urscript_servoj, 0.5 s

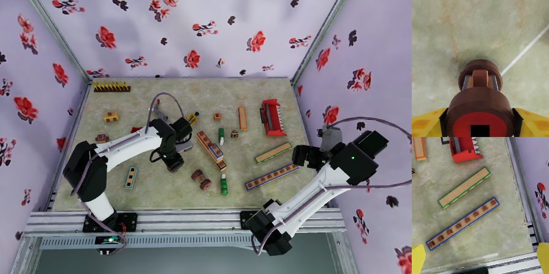R joints -54 58 81 -89 -21 -39, 151 -410 280, 51 -9 -85, -19 -98 0, 93. L joints -46 102 77 -65 0 5, 225 73 79, 0 0 -100, -78 -63 0, 51. Camera -121 -44 912, 48 -3 -88, -2 -100 2
servoj([-0.9479, 1.0176, 1.4221, -1.5594, -0.3713, -0.6753]) # right
rq_move(0) # right
servoj([-0.8024, 1.7820, 1.3456, -1.1325, -0.0030, 0.0882]) # left
rq_move(115) # left

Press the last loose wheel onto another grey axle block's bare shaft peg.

servoj([-0.8033, 1.7847, 1.3492, -1.1408, -0.0021, -0.0157]) # left
rq_move(231) # left
